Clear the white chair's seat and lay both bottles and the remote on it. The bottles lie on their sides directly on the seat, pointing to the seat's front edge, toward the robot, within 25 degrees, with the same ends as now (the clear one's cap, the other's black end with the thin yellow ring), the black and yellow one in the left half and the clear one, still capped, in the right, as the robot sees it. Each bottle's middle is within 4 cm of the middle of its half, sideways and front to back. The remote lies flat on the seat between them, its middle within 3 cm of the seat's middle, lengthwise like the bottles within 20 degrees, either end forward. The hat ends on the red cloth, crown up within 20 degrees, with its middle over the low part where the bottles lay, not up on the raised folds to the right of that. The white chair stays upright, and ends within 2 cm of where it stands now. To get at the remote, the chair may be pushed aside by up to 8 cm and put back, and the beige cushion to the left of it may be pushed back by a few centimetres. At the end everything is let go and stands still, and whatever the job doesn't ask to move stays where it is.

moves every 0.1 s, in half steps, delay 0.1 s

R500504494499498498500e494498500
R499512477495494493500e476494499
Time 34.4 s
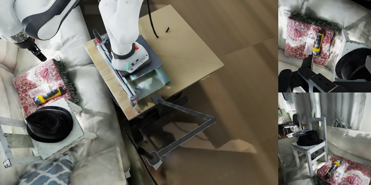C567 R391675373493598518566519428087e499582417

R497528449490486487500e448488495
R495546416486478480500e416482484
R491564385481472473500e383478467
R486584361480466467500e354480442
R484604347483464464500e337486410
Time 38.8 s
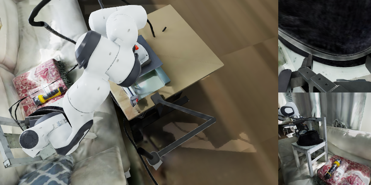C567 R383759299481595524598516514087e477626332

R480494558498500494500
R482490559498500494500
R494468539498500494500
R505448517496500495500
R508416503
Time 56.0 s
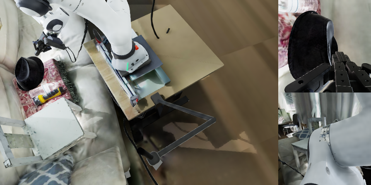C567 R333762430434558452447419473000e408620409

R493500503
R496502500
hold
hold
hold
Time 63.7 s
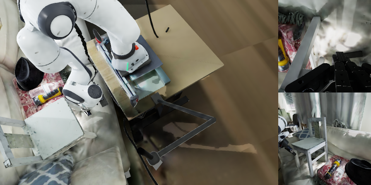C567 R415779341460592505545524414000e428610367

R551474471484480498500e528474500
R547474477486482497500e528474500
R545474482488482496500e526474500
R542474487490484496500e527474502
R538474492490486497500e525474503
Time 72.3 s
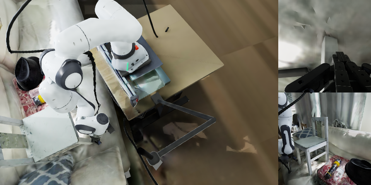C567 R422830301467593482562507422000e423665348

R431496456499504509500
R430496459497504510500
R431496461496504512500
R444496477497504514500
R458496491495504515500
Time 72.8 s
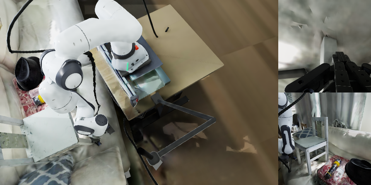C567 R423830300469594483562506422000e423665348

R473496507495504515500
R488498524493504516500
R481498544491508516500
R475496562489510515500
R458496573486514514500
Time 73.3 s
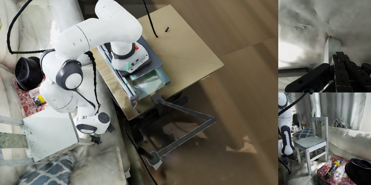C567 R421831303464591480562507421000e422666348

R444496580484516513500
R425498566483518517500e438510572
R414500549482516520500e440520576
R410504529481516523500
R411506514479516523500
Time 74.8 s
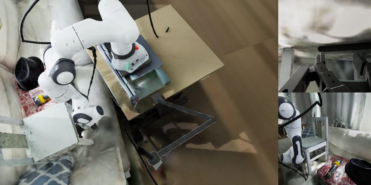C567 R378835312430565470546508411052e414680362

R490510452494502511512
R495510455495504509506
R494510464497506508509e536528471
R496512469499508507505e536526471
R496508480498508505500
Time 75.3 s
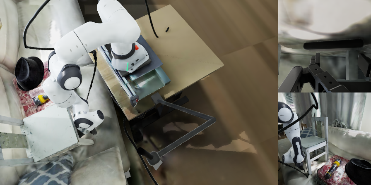C567 R377837303428560466548508413068e418685358

R496506491499508503500
R494506502499508503500
R491504510500508500500
R492504512500508500500
R494504511500508500500
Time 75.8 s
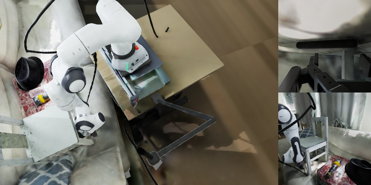C567 R378838300427559465548508413070e421687355

R497502508500508500500
R500502504
hold
hold
hold
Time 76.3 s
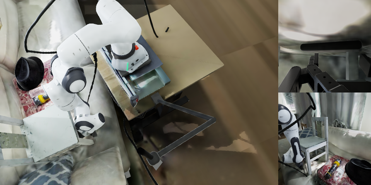C567 R377838302426559468545508411070e421687355

hold
hold
hold
hold
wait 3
R501504502
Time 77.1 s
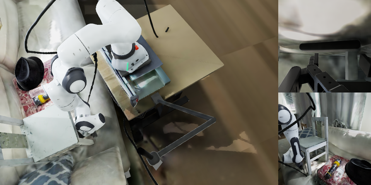C567 R377838301425558468545508411070e422687355

R505510502
R505512502500502500500
R505516502
R504520500500504500500e518518491
R504516499e517516489
R503514497500504500500
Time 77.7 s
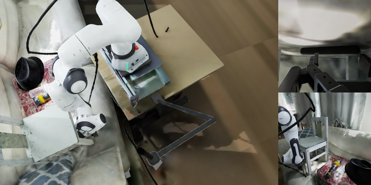C567 R378840302425559469543508410070e422689355

R500514496
R496514500501502497500
R493514503
R490512508503502497500
R490510513
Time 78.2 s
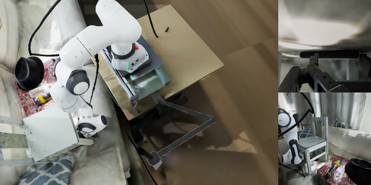C567 R379842302424559471540508409070e424691355

R492508512
R493508516502500495500
R495506519
R496506523502502495500
R498506527502502495500
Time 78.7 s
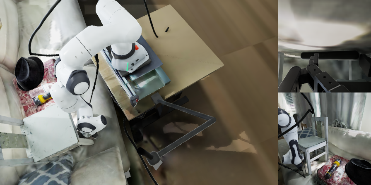C567 R377842303424558472540508409070e424692355

R501506530501504493500
R501504530500504494500
R501502530500504494500
R500500532
R501498530
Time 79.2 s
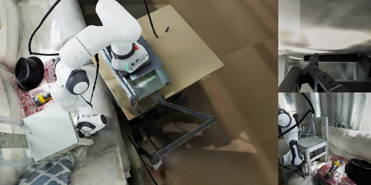C567 R377843306424559474537507408070e423692356

R499496530
R499494530500502496500
R498494533
R497492536
R498492539502502495500
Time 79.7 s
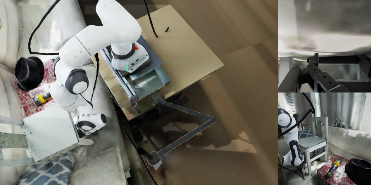C567 R377844308424559475536506407070e423692356

R500500500500500500500
R500500500
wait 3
R501494502
R500490504501498502500
R499484507501498504500
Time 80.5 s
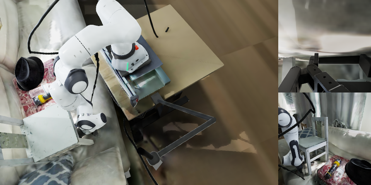C567 R377844309423559476535506406070e422691356

R500480511
R500478511504498505500
R497474510504498505500
R495472509504496505500
R490472506504496505500
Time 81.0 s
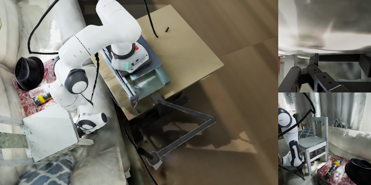C567 R376842310421557476534507406070e422691356

R486474503505496507500
R481476501507496506500
R485478500506496504500
R484482498506496504500
R481484495506496504500
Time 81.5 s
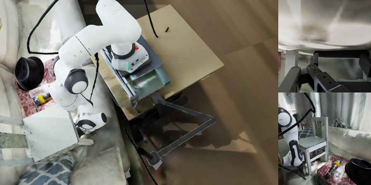C567 R374841310420555476534509406070e422691356

R478486494506496504500
R483488494506498504500
R483490494504498505500
R482494492
R481496490503496503500
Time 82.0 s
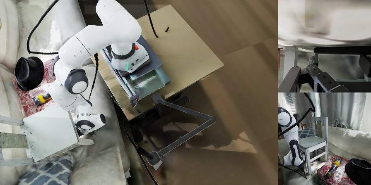C567 R371839309419553476534510406070e422691356

R484498493
R490502497
R496504500
R498504501
R498504501
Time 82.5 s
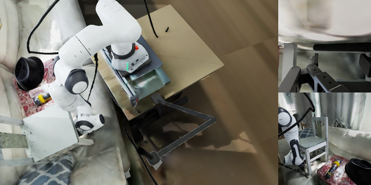C567 R369838308418552476534510406070e423691356

R497504499
R497504499
R500504500
R500504500
hold
hold
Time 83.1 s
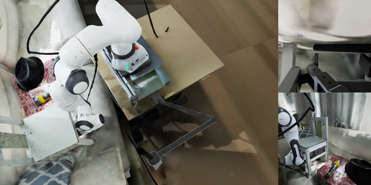C567 R369839308418552476535512407070e423691356

hold
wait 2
R499500498
R498502494
R497504493
R497506493
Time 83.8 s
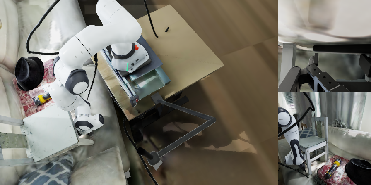C567 R369839308418553476535512407070e423691356

R500508494
R500508496
R501510497
R500500500
hold
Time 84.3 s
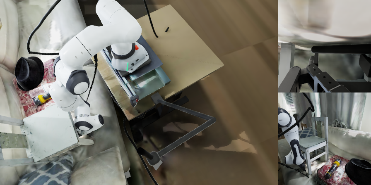C567 R368839307418552475536512407070e423691356

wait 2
R503504503
R504506505
R507510508
R511512513
R516514517501500497500
R522516522
R526516528502500495500
R530516533501500493500
R530516533501500493500
R537516539503500492500
R542516546503500490500
R542516546503500490500
R545518549503500490500
R547518552504500488500
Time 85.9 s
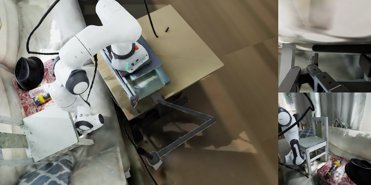C567 R369839308419553475536512407070e423691355

R545518549503500490500
R546520551502500488500
R545520549502500488500
R539516545503500490500
R526504533499500492500
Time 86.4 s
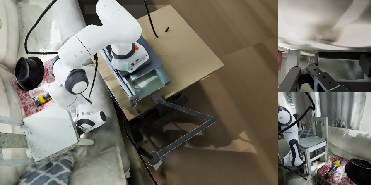C567 R374842314421557477537513408070e422689355

R517496521498500494500
R516494519498500494500
R516494519498500494500e480484514
R516494517496500495500e480484514
R515494516496500495500
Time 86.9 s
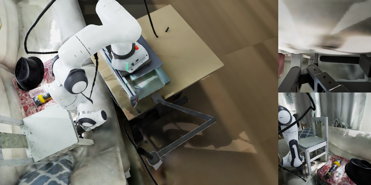C567 R376842316422558478536513408070e422689356

R514494514
R513494512
R513494510
R513494510
R512494508
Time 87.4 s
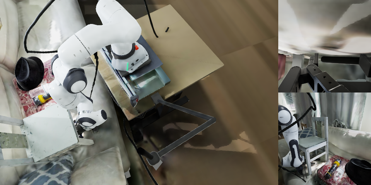C567 R376842317422559478536513408070e421689356

R511494506
R508494503
R504494500
R503494497
R500494496
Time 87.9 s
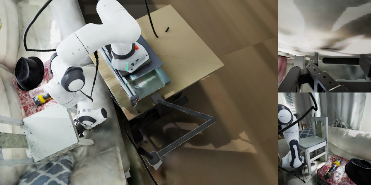C567 R378842318423560477537512408070e420688358

R498494494
R495494493
R493494494
R494494496
R495496498
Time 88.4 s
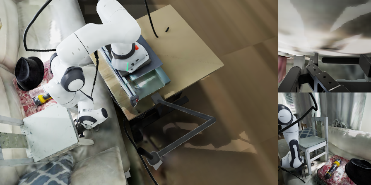C567 R378842318423560477537511408070e420688358

R497498497
R497498499
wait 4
R523496508503500492500
R543490517506498483500
R578482527510496470500
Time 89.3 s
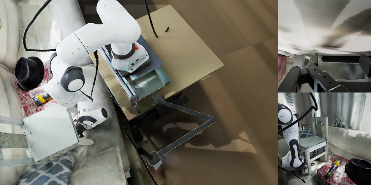C567 R379841318424560477537511408070e419686358

R604474534513496458500
R623462528517496450500e452408526
R632452523521494449500e452406532
R636448506524494447500
R637448497526494447500
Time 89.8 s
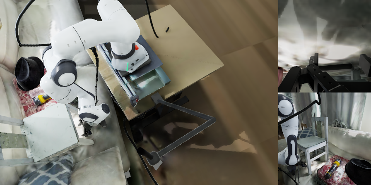C567 R399838321441578479542507410070e415676359

R623454468521498461500
R610462441513500478500
R590474423508504488500e526488462
R577486418506504493500e534502456
R536496428505504502500
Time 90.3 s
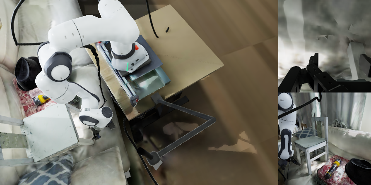C567 R420830313458589485544505410070e414667358

R499506438504504509500
R467516451501504513500
R450522462499504513500
R450528471501506513500
R453532478500506511500
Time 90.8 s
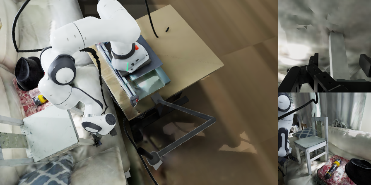C567 R420828302453587483543506410070e417667353

R470532484501504508460
R483528490502502506460
R493526492503500503460
R495522493503500503460
R495520493503498503460
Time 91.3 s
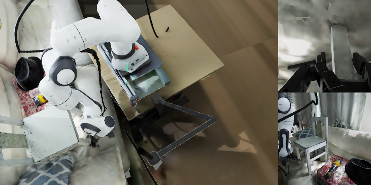C567 R415829300450585483540506409045e417670354

R495520493503498503460
R494520496503500503469
R492520497503500501470
R492520497503500501470
R492520497
R492520497
R492520497
R492520497
R492520497
R492520497
R492520497
R492518497
R492520497
R492520497
R492520497
R492520497
R489514494
R484508493
R479504491
R474498489
R468496485
R460494481
R454494477503504501490
R447496476
R441496472503506501490
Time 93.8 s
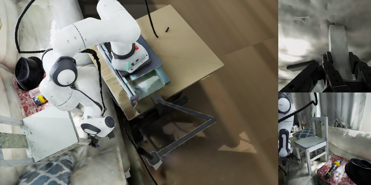C567 R416829300450585483541506409030e418670353

R434496470503506503490e508500493
R427496467501506504490e509502490
R421496463500506504490
R414496461500506506490
R406496458499508509490
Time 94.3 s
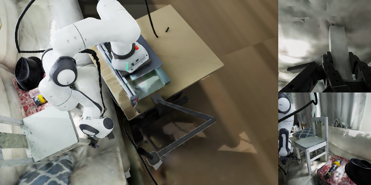C567 R416829300452586486539507408030e418670353

R406496458497506510490
R401496456498506512490
R395496453496506512490e517508483
R393496452496506512490e517508483
R385496449497508514490
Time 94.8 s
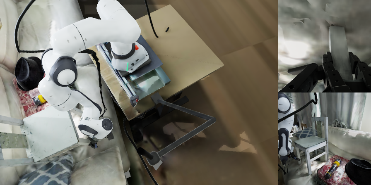C567 R416829299453588488538507408030e418669353

R380496447495508515490
R500500500500500500490
R500500500
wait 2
R503500507
R505498513
R508498520
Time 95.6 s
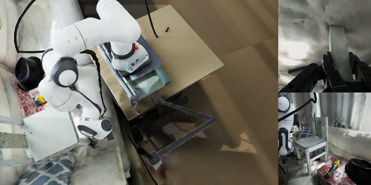C567 R416829299454588488537507408030e419669352

R510498526
R500500500
R500500500500500500490
hold
hold
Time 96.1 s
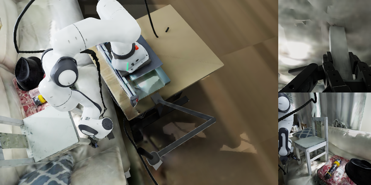C567 R416829300453588488539508408030e419669352

R502500506
R504500511500498500490
R507500519500496500490
R510500524500494500490
R512500530499492498490
R513500532499494498490
R513500533499494498490
R513498533
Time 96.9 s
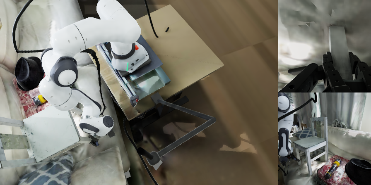C567 R417830303453587486543508410030e418668352

R514498535500496496490
R514498535500496496490e483492517
R513498532e484494519
R513496532
R512496530499500496490
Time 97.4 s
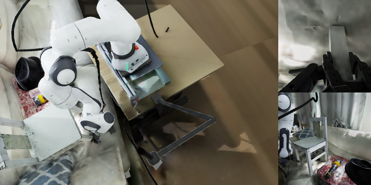C567 R418830306454587484547508412030e417668353

R512496525
R512494525499500496490
R512494525
R511494523e484494519
R511494522e485494517
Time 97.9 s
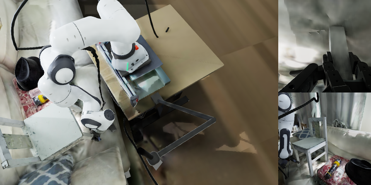C567 R419830309455587482549508413030e416668355

R511494517
R509492512499504496490
R507492508499506496490
R507492508499506496490
R507492508499506496490
R507492506499506498490
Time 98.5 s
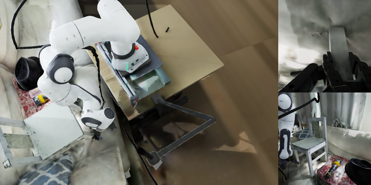C567 R420831311455588482550508414030e415668356

R504492505
R501494502
R500494500
R500496500
R500496500
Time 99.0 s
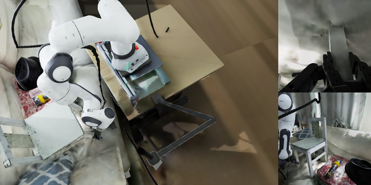C567 R420830312456588483549507413031e414668357

R498496501
R497496499
R497498499
R496498500
R496498500
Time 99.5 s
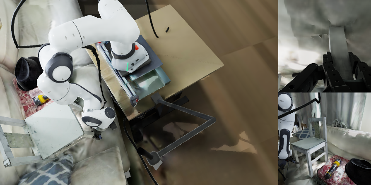C567 R421830312456588483548507413031e414667357

R496498500
R496498500500500500534
R496500500500500500534
R496500500500500500534
R497502499503496501525
R503508501503494501517
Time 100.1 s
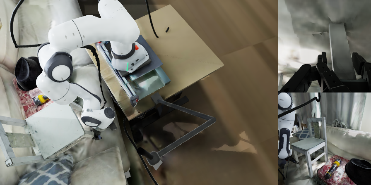C567 R420828311455588483546506411051e414666357

R505512502502494499509
R504512500502494499500
R502512499
R501510497
R503510497
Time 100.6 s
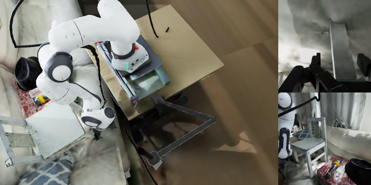C567 R420828312455588483547507412064e414666357

R503510497
R502510495
R500508496
R517496504505500491500
R535482516513500484500
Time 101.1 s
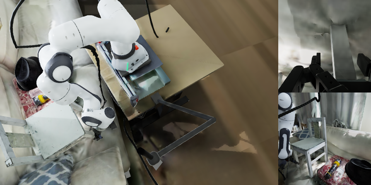C567 R420829312456588483548508413064e415666357

R543470528518502480500
R541458538522504478500
R527444547523506482500
R516438556525508488500
R495424584534508489496
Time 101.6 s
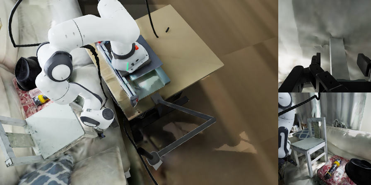C567 R427828316465593493549512414064e414663357

R479416610541510488500
R460406638549510487493
R448396656553512487500
R438396664540510486500
R434398664525508486500
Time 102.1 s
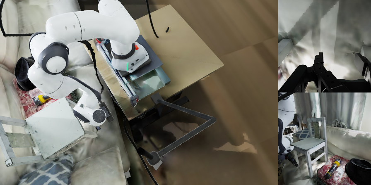C567 R421818335471594519546532417056e412651360

R428406666516506485500
R427412669511506485500
R425414663509506486500
R426416654507506486500
R415420639506504487500
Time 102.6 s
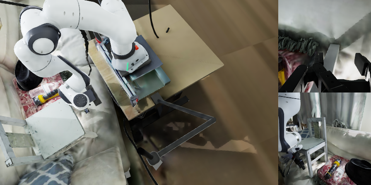C567 R404807364479593530547536419056e407637375

R404422626505504485500
R388430603498506479500
R382438577494506474500
R407454548492506480500
R407466531489506478500
